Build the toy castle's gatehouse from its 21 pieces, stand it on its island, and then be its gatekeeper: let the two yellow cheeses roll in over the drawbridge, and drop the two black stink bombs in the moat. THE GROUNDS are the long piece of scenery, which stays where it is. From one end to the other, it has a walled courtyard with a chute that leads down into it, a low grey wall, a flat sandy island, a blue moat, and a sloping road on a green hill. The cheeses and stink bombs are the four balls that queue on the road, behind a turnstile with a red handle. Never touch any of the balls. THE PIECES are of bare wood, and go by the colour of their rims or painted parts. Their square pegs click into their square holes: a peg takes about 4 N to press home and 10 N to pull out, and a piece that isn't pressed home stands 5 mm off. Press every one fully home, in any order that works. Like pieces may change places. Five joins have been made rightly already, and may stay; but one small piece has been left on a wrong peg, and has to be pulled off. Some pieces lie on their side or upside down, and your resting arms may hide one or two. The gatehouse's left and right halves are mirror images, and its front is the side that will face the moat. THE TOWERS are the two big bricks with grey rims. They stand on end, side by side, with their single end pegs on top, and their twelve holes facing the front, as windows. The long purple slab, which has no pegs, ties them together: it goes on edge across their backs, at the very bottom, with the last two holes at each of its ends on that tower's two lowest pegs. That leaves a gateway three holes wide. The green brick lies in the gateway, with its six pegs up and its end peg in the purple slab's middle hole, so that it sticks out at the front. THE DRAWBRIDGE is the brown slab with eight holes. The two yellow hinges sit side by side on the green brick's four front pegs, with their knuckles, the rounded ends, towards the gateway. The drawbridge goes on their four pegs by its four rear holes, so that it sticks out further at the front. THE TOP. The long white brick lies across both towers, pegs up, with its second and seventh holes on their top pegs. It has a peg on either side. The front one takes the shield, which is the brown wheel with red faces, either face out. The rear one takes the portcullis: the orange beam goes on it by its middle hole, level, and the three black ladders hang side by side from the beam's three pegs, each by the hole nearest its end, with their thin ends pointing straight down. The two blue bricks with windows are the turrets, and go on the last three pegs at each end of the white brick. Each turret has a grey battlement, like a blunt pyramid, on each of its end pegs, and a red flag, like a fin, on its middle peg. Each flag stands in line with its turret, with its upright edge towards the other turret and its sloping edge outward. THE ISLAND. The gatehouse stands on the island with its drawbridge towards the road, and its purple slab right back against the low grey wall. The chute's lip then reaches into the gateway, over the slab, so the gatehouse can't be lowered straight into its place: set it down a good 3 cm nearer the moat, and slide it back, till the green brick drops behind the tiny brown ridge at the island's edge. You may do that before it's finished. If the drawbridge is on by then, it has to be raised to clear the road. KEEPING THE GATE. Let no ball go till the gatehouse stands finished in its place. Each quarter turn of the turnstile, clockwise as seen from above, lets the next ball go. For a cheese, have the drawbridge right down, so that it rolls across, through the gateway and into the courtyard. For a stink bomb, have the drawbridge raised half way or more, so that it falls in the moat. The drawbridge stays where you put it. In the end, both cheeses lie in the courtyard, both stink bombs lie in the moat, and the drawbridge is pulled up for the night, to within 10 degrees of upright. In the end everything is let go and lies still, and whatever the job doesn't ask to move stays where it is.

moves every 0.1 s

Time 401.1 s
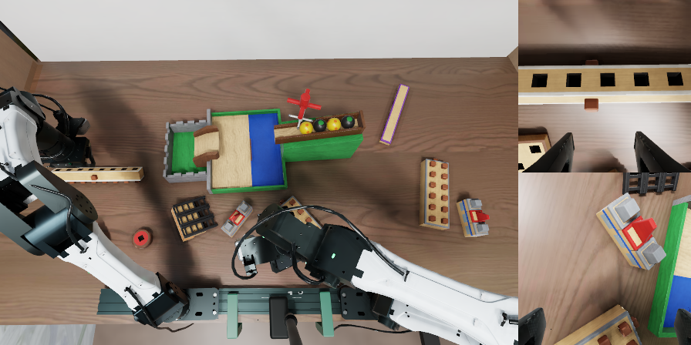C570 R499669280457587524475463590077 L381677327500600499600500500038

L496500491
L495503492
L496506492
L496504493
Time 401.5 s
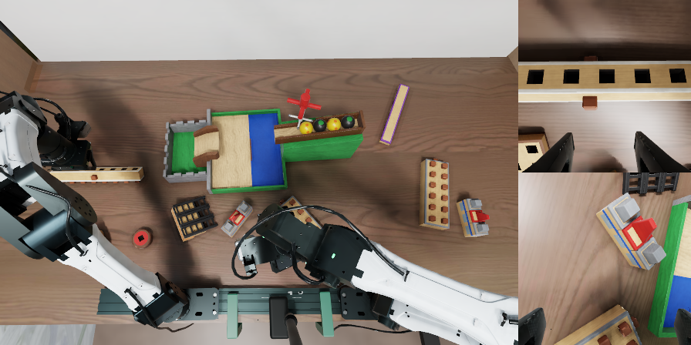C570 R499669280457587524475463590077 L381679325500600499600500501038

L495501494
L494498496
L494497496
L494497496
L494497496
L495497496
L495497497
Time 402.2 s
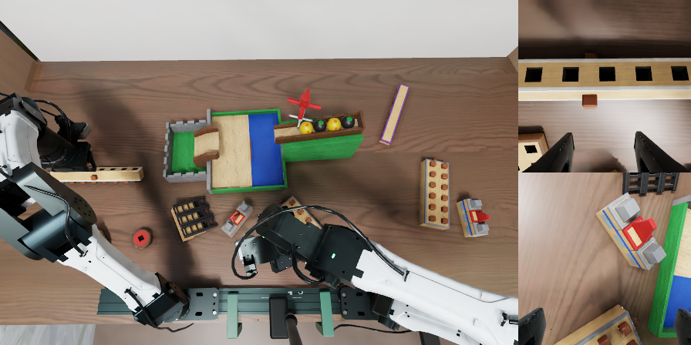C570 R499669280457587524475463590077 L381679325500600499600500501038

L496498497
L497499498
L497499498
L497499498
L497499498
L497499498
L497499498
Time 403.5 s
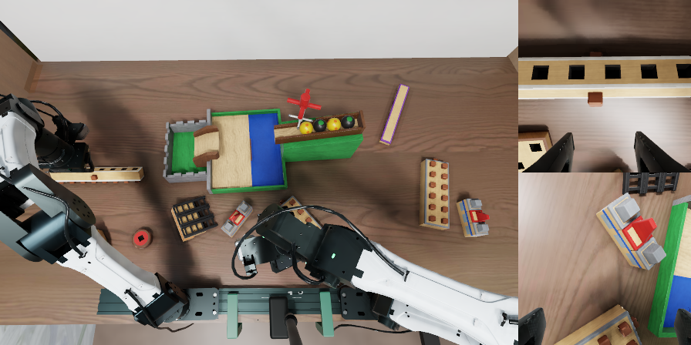C570 R499669280457587524475463590077 L380679324499600500600501500038

L500515500
L501517498
L501517498
L502517498
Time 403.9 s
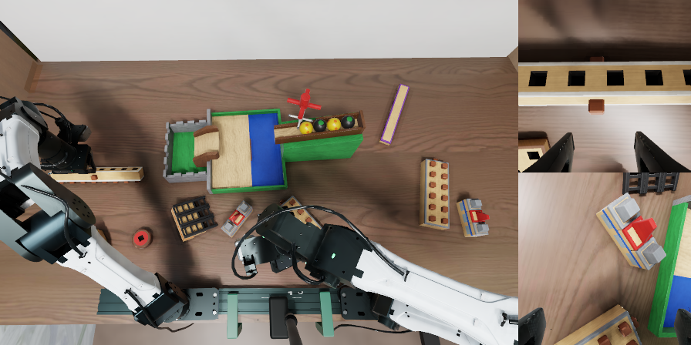C570 R499669280457587524475463590077 L380682324498600501600502500038

L501517499
L501515499
L502516498
L502518498498500498500
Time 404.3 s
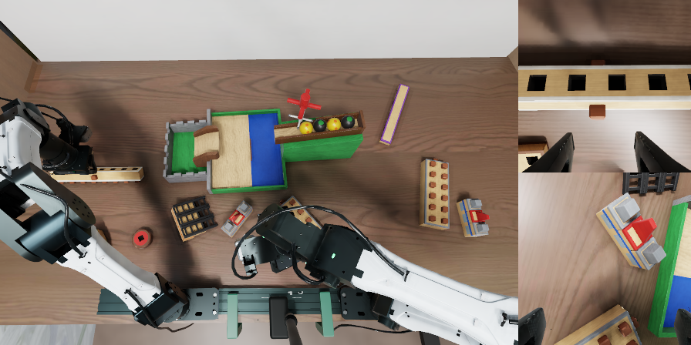C570 R499669280457587524475463590077 L379683325498600502600502500038

L502517498498500498500
L502513498498500498500
L502511498498500497500
L502510498498500498500
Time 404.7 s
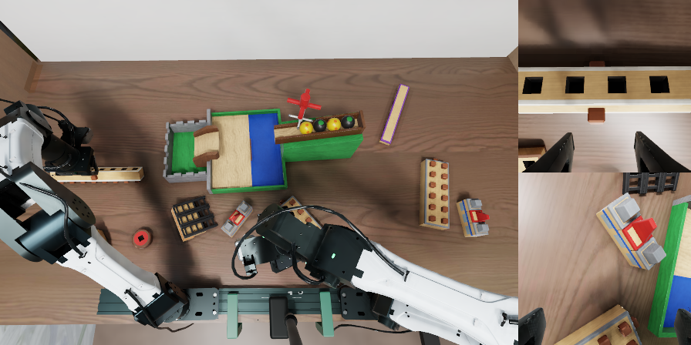C570 R499669280457587524475463590077 L379685324498600502600502500038

L502510498498500498500
L502510498498500497500
L502510499498500498500
L502509499498500498500
L502509499498500498500
L502509499498500498500
L502509499498500498500
L502509499498500498500
L502509499498500498500
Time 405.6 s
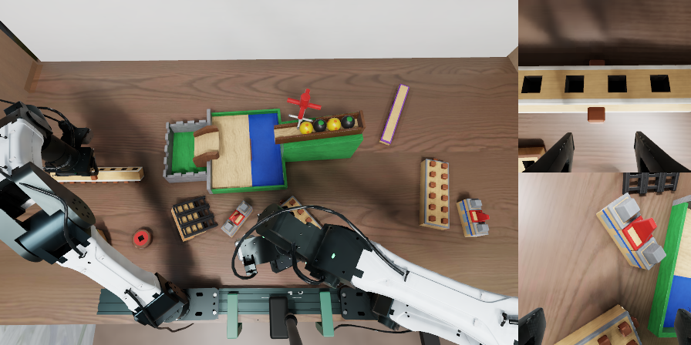C570 R499669280457587524475463590077 L380685324498600501600502500038

L502509499
L501508500
L501505500
hold
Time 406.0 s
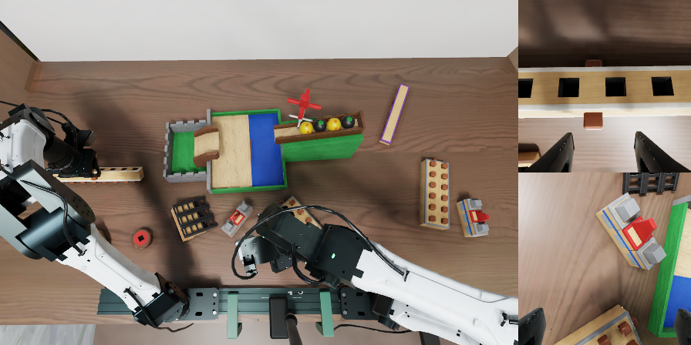C570 R499669280457587524475463590077 L380687324499600499600501500038

hold
hold
L499492502
L499486504
L494477512
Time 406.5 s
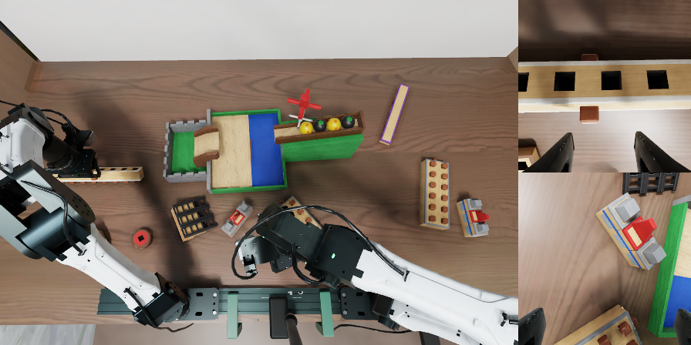C570 R499669280457587524475463590077 L380686323501600498600499500038

L490471520503500502500
L488470527504500503500
L489471530504500503500
L492477531504500502500
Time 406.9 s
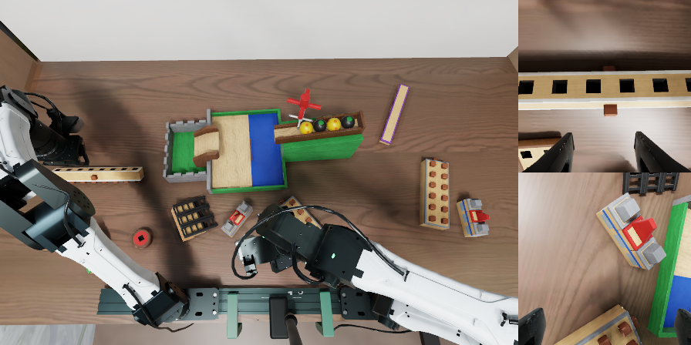C570 R499669280457587524475463590077 L376677329500600499600500500038

L496483529503500502500
L500488524503499501500
L503496518502499501500
L505502513
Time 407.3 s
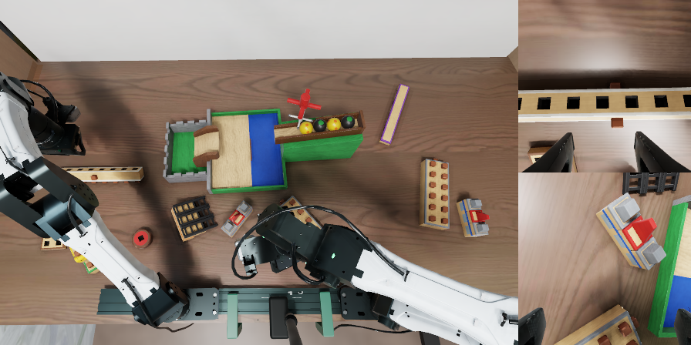C570 R499669280457587524475463590077 L375675335499600500600501499038

L506504511500499500500
L507505509
L505507509
L505505507
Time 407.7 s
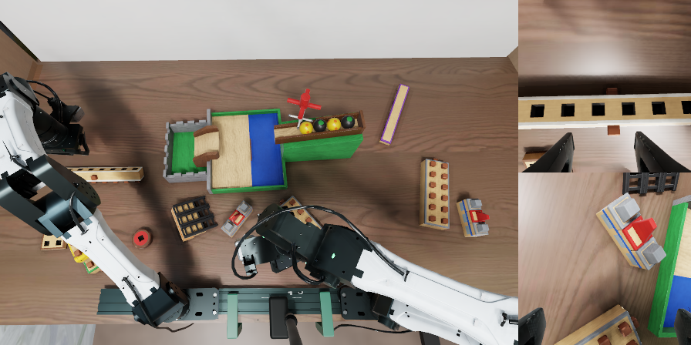C570 R499669280457587524475463590077 L375677336499600499600501499038

L505506505
L506507504
L506503503
L505499505
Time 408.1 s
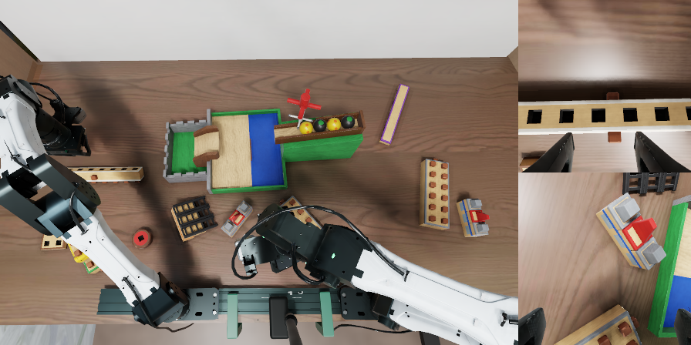C570 R499669280457587524475463590077 L375679336500600499600500499038

L505498504
L505498505
L505498505
L505498505
L505498505
L505498505
L505498504
L504498504
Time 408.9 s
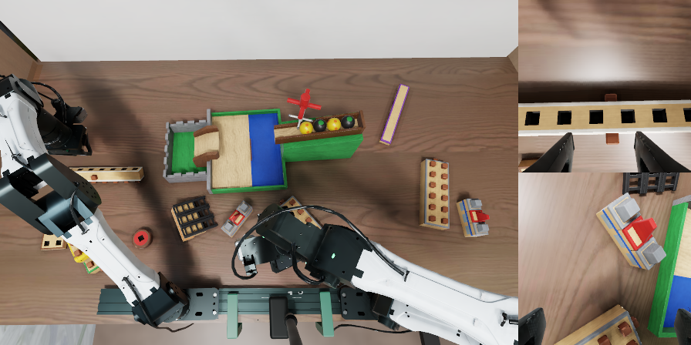C570 R499669280457587524475463590077 L376679336500600499600500499038

L503498503
L503498503
L503498503
L503498503
L503498503
L503498503
L503498502
L502498501
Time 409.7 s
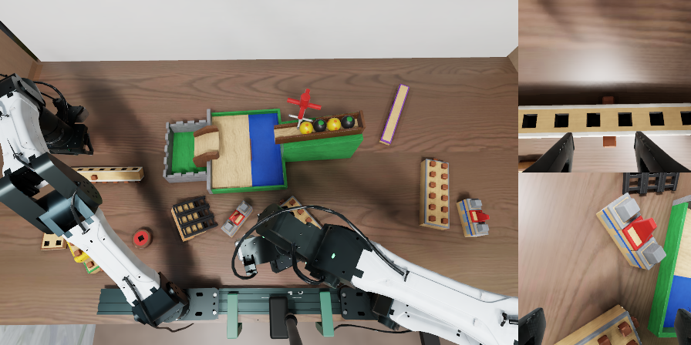C570 R499669280457587524475463590077 L377679337500600499600500500038

L500497500
L499496500
L499496500
L499496500
L499496500
L499496500
L499496500
L500492494
L500488487
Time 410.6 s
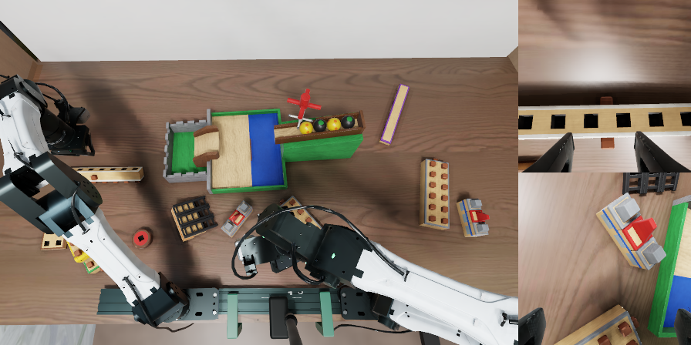C570 R499669280457587524475463590077 L377681336501600497600499500038

L501483479
L499475477503500502500
L497474477503500502500
L495482479503500502500
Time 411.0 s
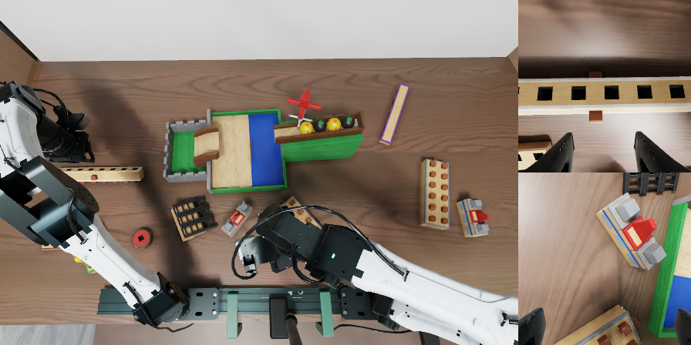C570 R499669280457587524475463590077 L379677330501600497600499501038

L496490482503501501500
L498494484
L497493486
L496493491502502501500
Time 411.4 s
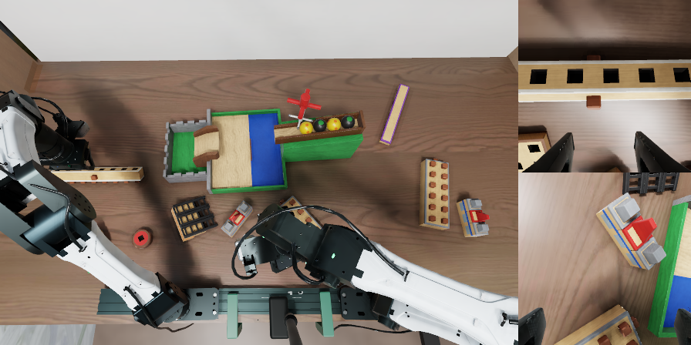C570 R499669280457587524475463590077 L380679325501600497600499501038

L496495494503501502500
L496497496503501502500
L496497496
L495493497
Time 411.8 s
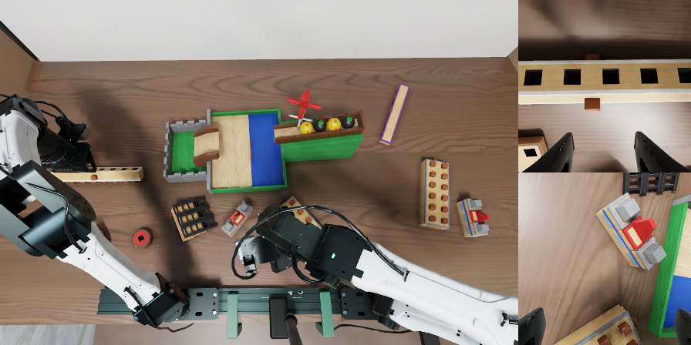C570 R499669280457587524475463590077 L380681325501600497600499501038

L495491497
L495491497
L495490497
L495490497
L495489497
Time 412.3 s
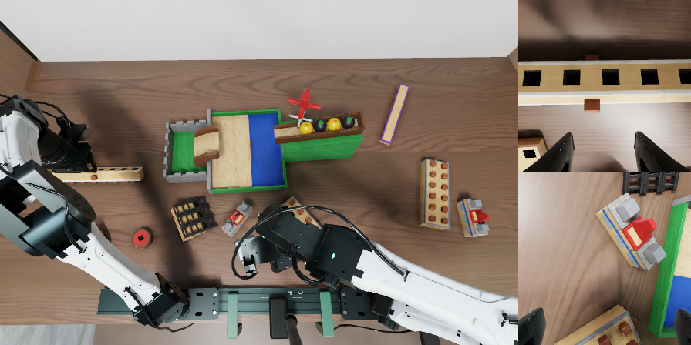C570 R499669280457587524475463590077 L380681325501600497600499501038

L495489497
L494489498502501501500
L495489498
L494489498503501502500
L494489498503501502500
L495489498
L495489497
L495489497
L495489497
L494488498
L495488498
L495490498
